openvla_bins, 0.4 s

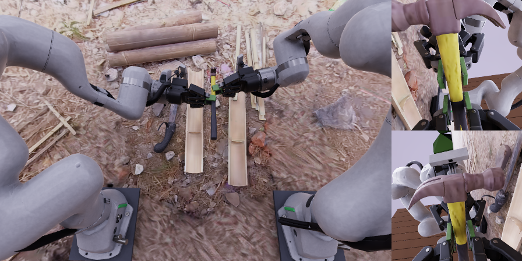R 74 -155 798, -97 22 -7, 2 39 92, 25. L 63 -114 781, 98 17 -10, -2 -39 -92, 25. Camera 858, -2 -39 -92

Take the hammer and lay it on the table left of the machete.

128 128 129 128 127 129 175 128 128 128 128 128 128 0
